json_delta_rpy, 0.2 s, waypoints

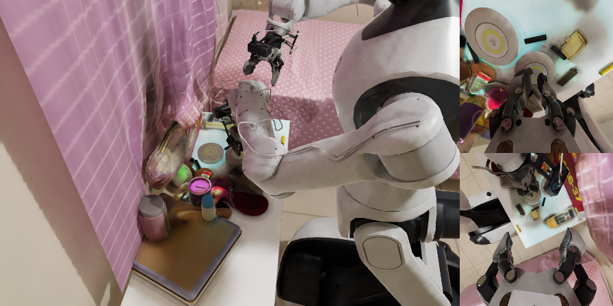R 353 -274 233, 21 54 -81, 93 -36 0, 100. L 382 -123 54, 14 -15 -98, -72 -70 0, 9. Camera 174 754 936, 19 -68 -71, -97 -26 -1

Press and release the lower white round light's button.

{"right": {"position": {"x": 0.0, "y": 0.0, "z": -0.1}, "rotation": {"roll": -0.1, "pitch": 0.1, "yaw": 0.0}}, "left": {"position": {"x": -0.7, "y": 0.9, "z": -10.9}, "rotation": {"roll": 0.1, "pitch": 0.1, "yaw": -0.1}}}
